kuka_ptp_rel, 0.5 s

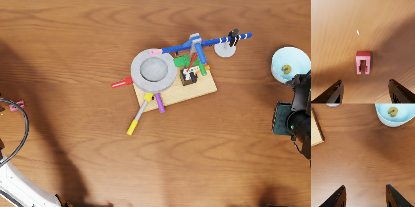R joints -3 58 52 -50 -1 0, 267 -270 199, 56 -4 -82, -8 -100 0, 38. L joints 41 127 102 -70 14 -71, 331 490 68, 11 -23 -97, 93 38 1, 45. Camera 35 35 898, 33 1 -94, 1 -100 0

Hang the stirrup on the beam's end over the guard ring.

R: PTP_REL {A1 0.08, A2 -0.03, A3 -0.15, A4 0.05, A5 0.39, A6 0.15}
R: GRIP(38.1)
L: PTP_REL {A1 -1.02, A2 1.04, A3 -6.06, A4 7.22, A5 -0.48, A6 -1.99}
L: GRIP(45.9)
